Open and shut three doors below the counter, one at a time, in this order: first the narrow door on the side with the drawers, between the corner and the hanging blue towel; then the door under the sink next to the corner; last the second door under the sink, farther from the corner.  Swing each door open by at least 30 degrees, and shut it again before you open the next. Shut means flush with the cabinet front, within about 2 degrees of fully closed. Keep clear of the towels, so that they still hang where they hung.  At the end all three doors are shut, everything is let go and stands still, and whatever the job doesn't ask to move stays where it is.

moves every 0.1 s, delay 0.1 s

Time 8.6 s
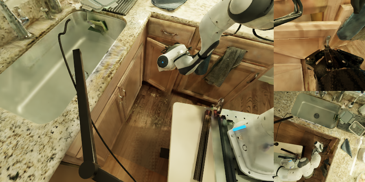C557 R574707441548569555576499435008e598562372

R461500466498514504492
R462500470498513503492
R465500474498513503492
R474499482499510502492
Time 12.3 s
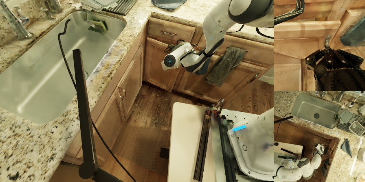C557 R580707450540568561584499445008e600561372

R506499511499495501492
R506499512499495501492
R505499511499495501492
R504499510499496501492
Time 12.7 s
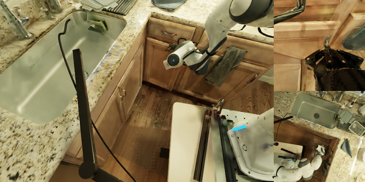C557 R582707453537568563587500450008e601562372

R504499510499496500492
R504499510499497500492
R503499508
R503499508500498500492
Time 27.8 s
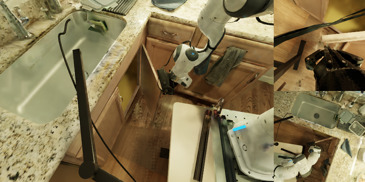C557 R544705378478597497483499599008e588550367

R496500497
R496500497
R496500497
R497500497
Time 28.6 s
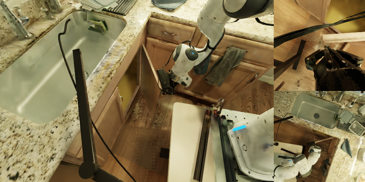C557 R543705377477597496481500598008e588550367

R459500488499512503492
R451500487499514504492
R458500490500513503492
R457500491500513503492
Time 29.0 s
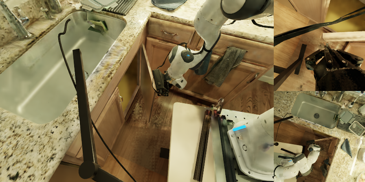C557 R533705375473596496489501599008e586552367

R456500493500514503492
R462500494500512503492
R458500496500513504492
R455500497500514505492
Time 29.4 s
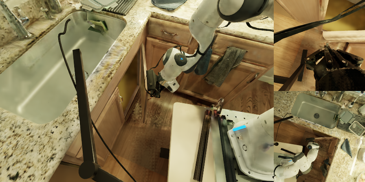C557 R521705373469595499499501600008e583553366

R460500498500512504492
R456500499501513505492
R454500501501514506492
R458500501501513506492
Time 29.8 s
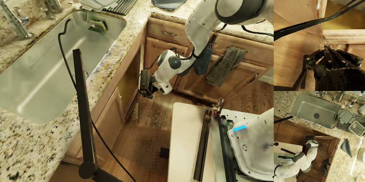C557 R510705372464593503508500600008e582556366

R456500503501514507492
R455500505501514508492
R464501504500512506492
R466501505500511507492
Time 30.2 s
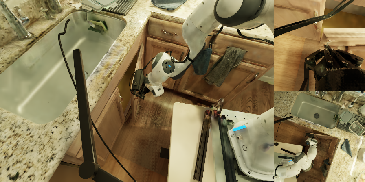C557 R498705373458591508518499598008e582560366

R467501506501511507492e507520504
R474501505501509505492
R475501505501509505492
R477501505501509505492
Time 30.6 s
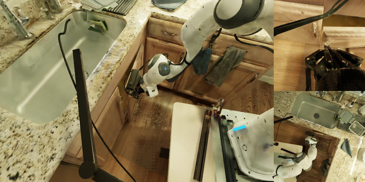C557 R489705375454588512525500597008e584565367

R482501504501507504492
R482501504501507504492
R483501504501507503492
R486501504501506503492
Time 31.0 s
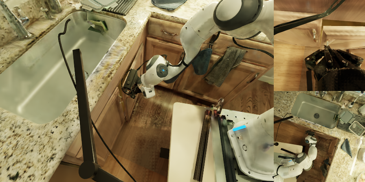C557 R485705376451586514529500596008e584568368

R487501504501506503492
R487501503501506503492
R490501503501506502492
R490501503501506502492
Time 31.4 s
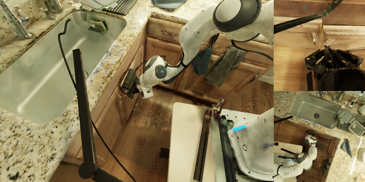C557 R482705376449585516531501595008e585570368

R490501503501505502492
R491501503501505502492
R491501503501505501492
R492501502501505501492
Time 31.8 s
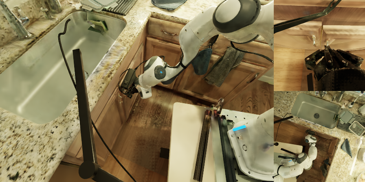C557 R480705377448584517533501594008e585572368

R492501502501505501492
R493501502501505501492
R494501502501504501492
R496501501501504501492
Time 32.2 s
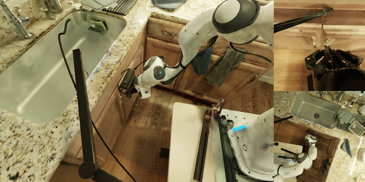C557 R479705377448583518534501594008e585572368

R497501501501504500492
R497501501501504500492
R497501501501504500492
R498501500501504500492
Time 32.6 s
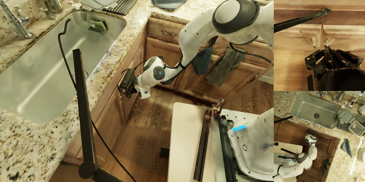C557 R478705378447583519535501594008e585573368

hold
hold
hold
R501502500500501500530
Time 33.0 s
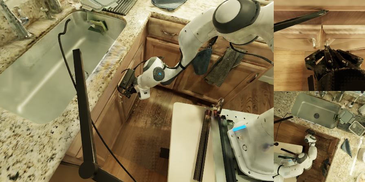C557 R478705378448583520537501593008e585573368

R504502499500501500530
R504501499500500500530
R507504501501500499520
R511507502501500498511
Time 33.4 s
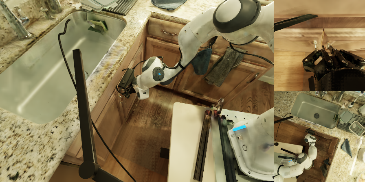C557 R476703377446582520537502593032e585572368

R512508503
R518505500
R523502498
R530496494
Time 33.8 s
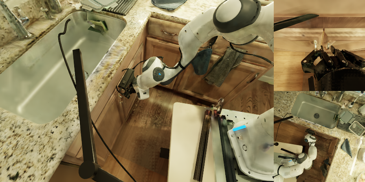C557 R477704377446582520536501593039e586572368

R534489492
R535484487
R536480483
R528482476501501497500
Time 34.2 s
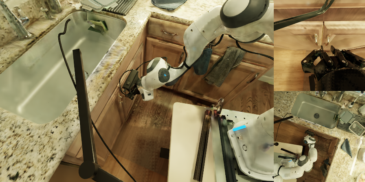C557 R483702373446582519537502593039e591570370

R520485470501501497500e515478504
R504493471502500497500e502489501
R492500474502500497500
R485509487502500497500
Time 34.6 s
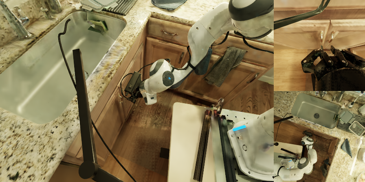C557 R485698365446582520537502593039e595567371

R481515497501500497500
R482518504501500497500
R483520508
R487521509500500497500
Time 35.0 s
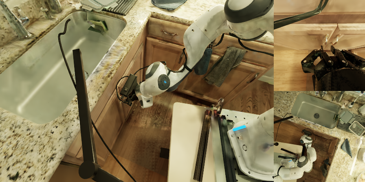C557 R479698362446581521537501593039e591568370

R490521508500499497500
R493520507500499496500
R497517504499498496500
R497516503499498496500
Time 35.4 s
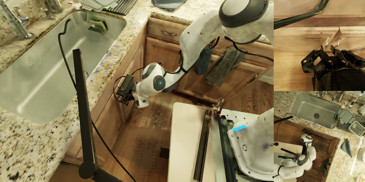C557 R475700364446581522539501592039e588571369

R497516503499498497500
R496516504499498497500
R496517504499497497500e480504491
R498516503499497497500e481502492
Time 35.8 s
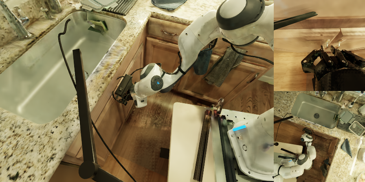C557 R473701365446581522539501592039e586573368

R500514502500497497500
R502511502499499497500
R503510501499499497500
R505509502499499497500
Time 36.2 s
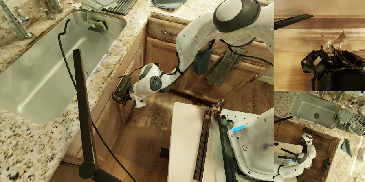C557 R472703365446581522538500593039e584573367

R505509502499499497500
R504507502
R502503502
hold
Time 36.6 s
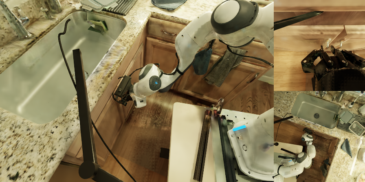C557 R473705366448583521538501593039e583574366

hold
R501498500
R502498500
R502499499
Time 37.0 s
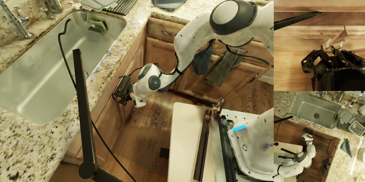C557 R472705366448583521537500593039e581573366

R502500499
R502500498
R502500498
R502500498
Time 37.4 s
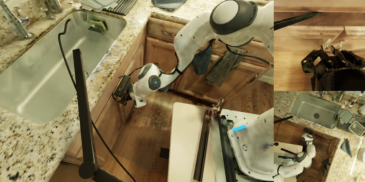C557 R472705366448583521537500593039e581573366

hold
hold
hold
hold
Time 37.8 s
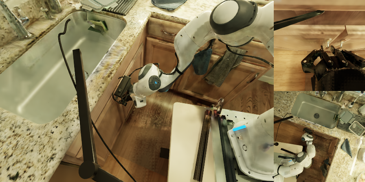C557 R473705365448583520536500593039e581573366

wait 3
R501500502500501500462
R501501503500501500462
R501501502500501500464
R500501502500501500474
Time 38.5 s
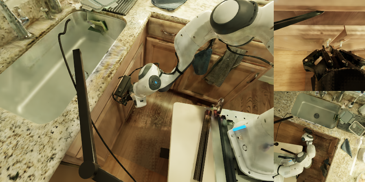C557 R473705366448583521537500593021e582573366

R500500501500501500484
R500500501500501500492
R510500496498504496492
R521501491496507491492
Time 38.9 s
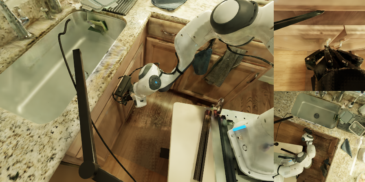C557 R473705366448583520537500593008e582572366

R533501483494510487492e487466494
R542501478494512484492e484460492
R534500481496509487492
R536500479496510487492
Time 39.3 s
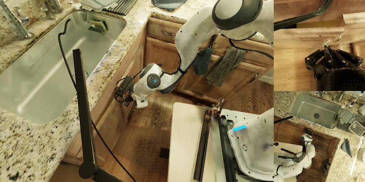C557 R481705362460590518546503589008e581566366

R537500476495511488492
R531500480496509490492
R532500476496510490492
R534500474496511491492
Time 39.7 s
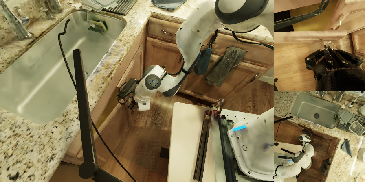C557 R491705355472595516555502583008e579559365

R527500478497510493492
R529500474496511493492
R530500471496512494492
R525499476497510495492
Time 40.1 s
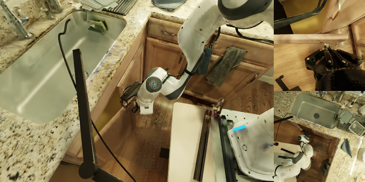C557 R500705348481597514563501577008e579555364

R526499472497511496492
R527499469497512496492
R521499475498511497492e498492497
R521499473498511498492e497493497
